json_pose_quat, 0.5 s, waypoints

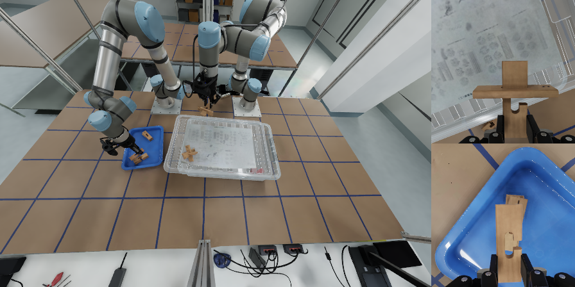R 526 -422 104, -2 4 -100, -66 -75 -1, 28. L 359 9 349, 0 0 -100, -43 -90 0, 28. Camera 870 7 819, -49 7 -87, 2 100 6
{"right": {"position": [0.526, -0.422, 0.104], "rotation": [0.015, -0.936, 0.352, 0.018], "gripper": 0.028}, "left": {"position": [0.359, 0.009, 0.349], "rotation": [0.000, -0.975, 0.221, 0.000], "gripper": 0.028}}

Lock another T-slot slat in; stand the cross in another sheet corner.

{"right": {"position": [0.521, -0.327, 0.258], "rotation": [0.169, -0.979, -0.100, 0.056], "gripper": 0.000}, "left": {"position": [0.358, -0.015, 0.350], "rotation": [-0.002, -0.986, -0.166, 0.003], "gripper": 0.000}}
